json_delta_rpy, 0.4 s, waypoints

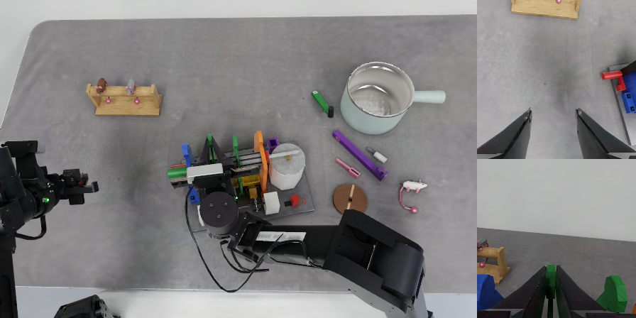R 347 86 176, 98 19 -5, 19 -98 0, 7. L 251 332 214, 59 -9 -80, 2 -99 12, 33. Camera -1 2 866, 41 4 -91, 2 -100 -3

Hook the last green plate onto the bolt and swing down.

{"right": {"position": {"x": -12.0, "y": -2.2, "z": -2.0}, "rotation": {"roll": 1.1, "pitch": -5.1, "yaw": 0.1}, "grip": 0.00}, "left": {"position": {"x": -0.7, "y": 0.7, "z": 0.5}, "rotation": {"roll": 0.1, "pitch": 0.0, "yaw": 0.0}, "grip": 0.39}}
